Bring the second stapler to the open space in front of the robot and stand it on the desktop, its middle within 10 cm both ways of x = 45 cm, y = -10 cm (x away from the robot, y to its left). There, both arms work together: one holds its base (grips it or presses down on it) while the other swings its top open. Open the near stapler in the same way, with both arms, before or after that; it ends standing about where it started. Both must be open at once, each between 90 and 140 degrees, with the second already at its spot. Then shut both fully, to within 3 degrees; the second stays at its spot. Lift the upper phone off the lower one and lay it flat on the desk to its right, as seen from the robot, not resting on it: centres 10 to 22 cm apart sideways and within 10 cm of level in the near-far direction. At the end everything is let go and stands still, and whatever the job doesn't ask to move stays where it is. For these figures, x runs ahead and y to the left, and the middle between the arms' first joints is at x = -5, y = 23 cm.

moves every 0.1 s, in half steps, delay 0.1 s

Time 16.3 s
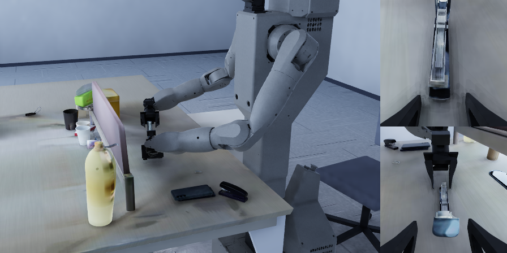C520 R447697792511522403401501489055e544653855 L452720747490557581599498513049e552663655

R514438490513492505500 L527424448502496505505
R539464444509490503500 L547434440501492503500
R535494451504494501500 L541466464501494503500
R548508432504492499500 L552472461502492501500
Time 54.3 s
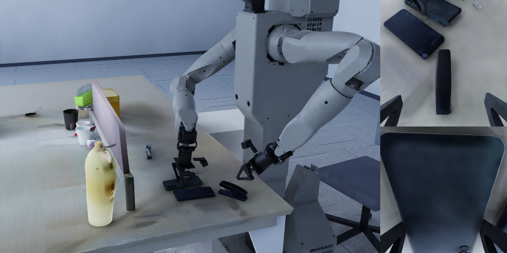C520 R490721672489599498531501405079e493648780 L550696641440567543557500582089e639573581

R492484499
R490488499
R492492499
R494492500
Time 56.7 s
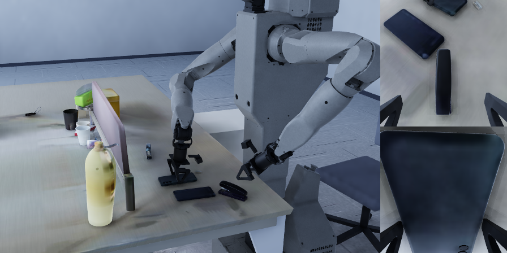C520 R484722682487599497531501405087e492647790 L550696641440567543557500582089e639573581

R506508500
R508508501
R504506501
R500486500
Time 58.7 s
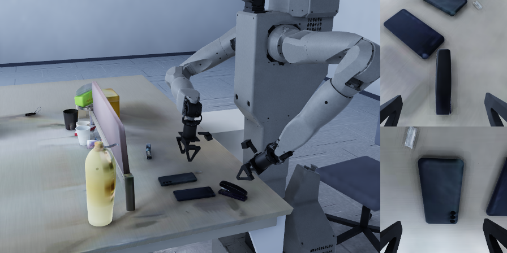C520 R495697685488599497531501405088e486639794 L550696641440567543557500582089e639573581

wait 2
R513500507
R525502513
R554504528
R575508540e501496526
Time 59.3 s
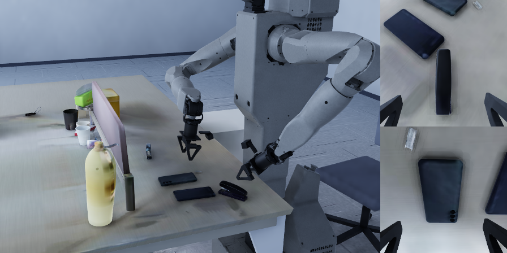C520 R497696686486599496530500405088e486639795 L550696641440567543557500582089e639573581

R593512550e504500529
R589508549
R571500538
R568504535
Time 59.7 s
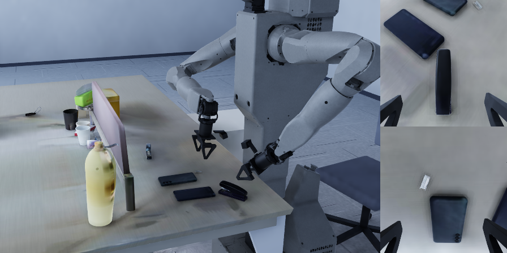C520 R513698695487599497530501405088e488640800 L550696641440567543557500582089e639573581

R548504526
R538508520
R516502508
R506500502
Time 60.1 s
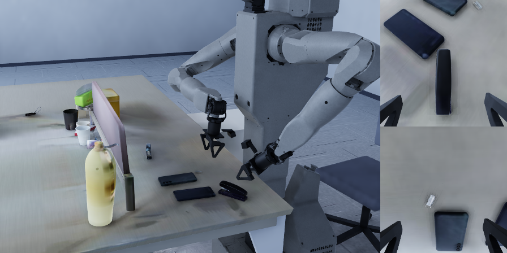C520 R522699700487599497531501405088e490642802 L550696641440567543557500582089e639573581

hold
hold
hold
hold
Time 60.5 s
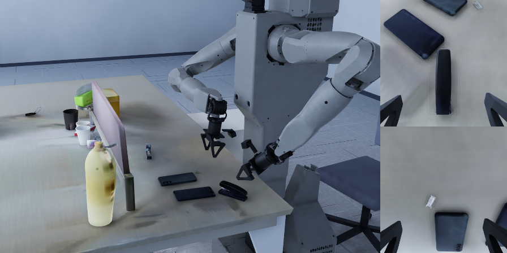C520 R522699700487599497531501405088e490642802 L550696641440567543557500582089e639573581

hold
hold
hold
hold
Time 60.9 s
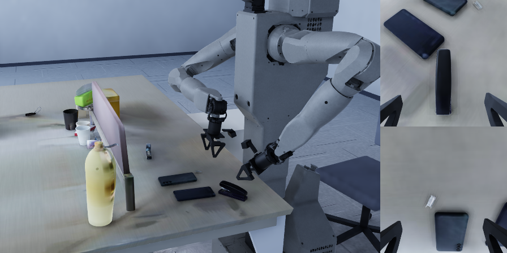C520 R522699700487599497531501405088e490642802 L550696641440567543557500582089e639573581

hold
hold
hold
hold
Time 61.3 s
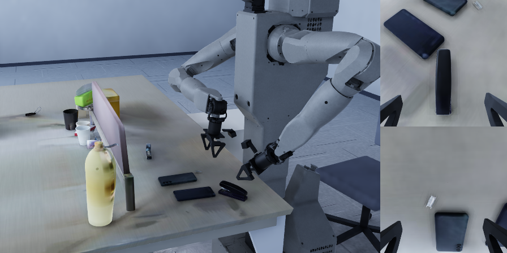C520 R522699700487599497531501405088e490642802 L550696641440567543557500582089e639573581

done
